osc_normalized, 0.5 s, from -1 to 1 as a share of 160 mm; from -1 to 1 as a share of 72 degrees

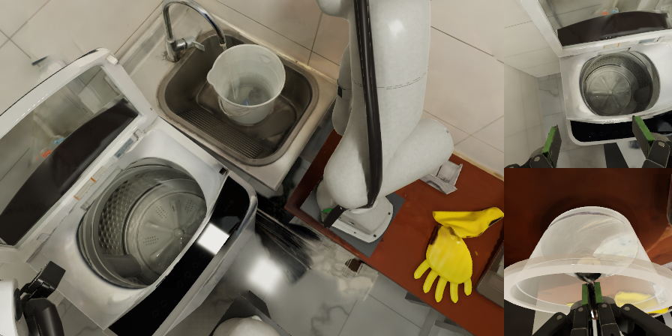R -58 -443 55, -56 24 -79, -36 -93 -3, 9. L 349 310 521, 49 2 -87, -1 -100 -3, 87. Camera 98 56 1052, 17 -23 -96, -80 -60 0

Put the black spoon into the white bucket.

[0.208, -0.111, 0.364, 0.008, -0.002, -0.001, 1.00, 0.000, 0.000, 0.000, 0.000, 0.000, 0.000, -1.00]
